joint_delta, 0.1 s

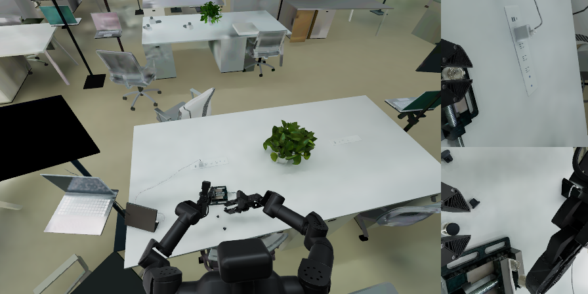R joints -55 -36 79 -76 -37 10 40, 498 -1 59, 8 77 -64, 99 -11 0, 33. L joints -30 26 -38 -95 53 41 31, 614 104 102, 80 -18 -57, -22 -98 0, 19. Camera -50 78 1301, 65 -3 -76, -3 -100 2

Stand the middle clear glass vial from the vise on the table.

R491467510417505546471501 L537543504437514500499481
